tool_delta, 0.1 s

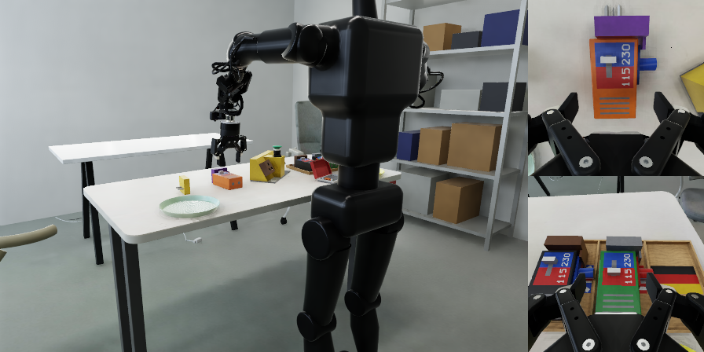R 299 282 1679, -40 61 68, 86 -1 52, 78. L -136 279 1369, -6 99 9, 77 0 63, 85. Camera 369, 0 23 97, 100 0 0

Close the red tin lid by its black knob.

R509466465505476492501 L500500500500500500501
